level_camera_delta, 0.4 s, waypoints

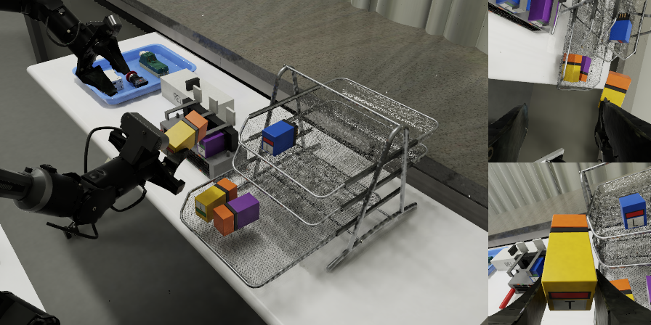R -123 496 697, 53 16 83, 77 31 -55, 36. L -254 457 875, 68 62 -39, 53 -79 -31, 69. Camera 704, 0 61 79, 100 -1 0

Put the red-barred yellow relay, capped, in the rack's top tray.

R629499412481527475484 L500500500500500500501
